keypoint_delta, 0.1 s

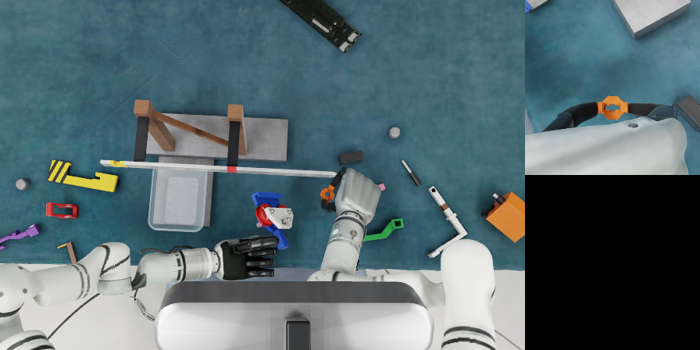R 139 1068 165, -50 86 13, 49 16 86, 33, tips 1 102 113, -9 128 138, -14 82 80, -29 82 69, -48 84 66. L 33 971 62, 73 -57 37, 60 80 6, 17, tips -5 99 107, 14 114 135, 14 82 75, 29 81 63, 47 85 58. Camera 1135, 0 98 19, 100 0 0

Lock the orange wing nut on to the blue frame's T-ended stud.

R496468493481481513475492475i500500500m500500500 L500500500490486499510514501t500500501i500499500
